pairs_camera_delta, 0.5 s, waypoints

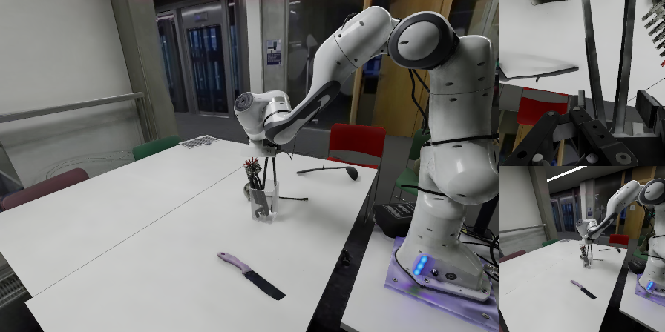R 89 -65 1044, 32 40 86, -93 -3 36, 56. Camera 657, -5 -91 -41

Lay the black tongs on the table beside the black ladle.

position x=+1 y=-2 z=-1 rotation rx=-0.7 ry=+0.5 rz=-0.4 grip=-1
